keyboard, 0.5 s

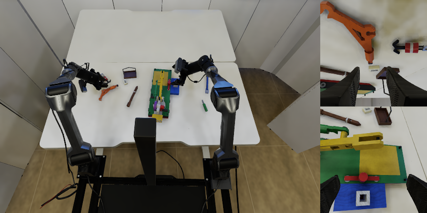R 97 845 696, -67 71 22, 10 -21 97, 99. L -312 896 671, 49 83 27, -41 -4 91, 38. Camera 968, 2 87 50, 100 -2 0

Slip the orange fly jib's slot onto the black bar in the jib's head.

L> d1 f8 w1 q1
